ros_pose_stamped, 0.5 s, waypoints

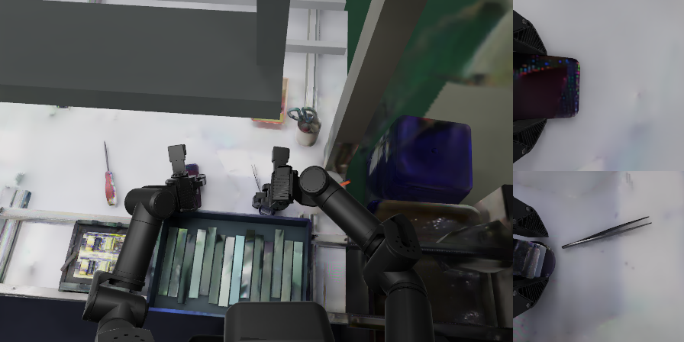R 491 15 19, 9 17 -98, 1 -98 -17, 50. L 563 278 8, 50 12 -86, 23 -97 0, 75. Camera 67 25 1281, 39 3 -92, 7 -100 0
right_pose: {position: {x: 0.4912, y: 0.0150, z: 0.0192}, orientation: {x: -0.995, y: -0.003, z: -0.047, w: 0.087}}
right_gripper: {position: 0.0496}
left_pose: {position: {x: 0.5632, y: 0.2782, z: 0.0076}, orientation: {x: -0.957, y: -0.111, z: -0.267, w: 0.031}}
left_gripper: {position: 0.0754}

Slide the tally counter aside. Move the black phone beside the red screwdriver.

right_pose: {position: {x: 0.4871, y: 0.0137, z: 0.0153}, orientation: {x: -0.995, y: -0.002, z: -0.043, w: 0.086}}
right_gripper: {position: 0.0022}
left_pose: {position: {x: 0.5605, y: 0.2772, z: 0.0066}, orientation: {x: -0.958, y: -0.108, z: -0.264, w: 0.025}}
left_gripper: {position: 0.0342}
